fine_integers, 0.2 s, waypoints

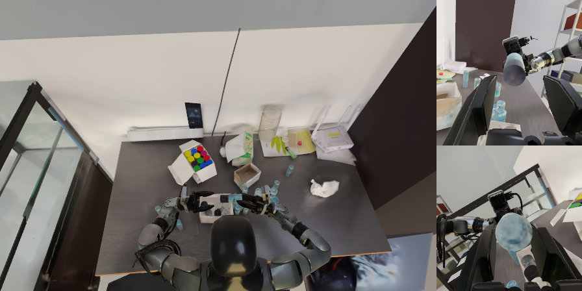R 275 -38 205, 25 93 27, 86 -9 -51, 31. L 274 68 203, 1 -97 26, -99 3 13, 49. Camera -84 49 1092, 57 -1 -82, -3 -100 0
27500,-3827,20466,-12804,-5046,-10889,3138,27359,6835,20286,10674,-9233,12153,4904

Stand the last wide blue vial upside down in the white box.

27248,-3401,21123,-12283,-4794,-11023,1978,27352,6752,20829,10544,-8582,12045,4996
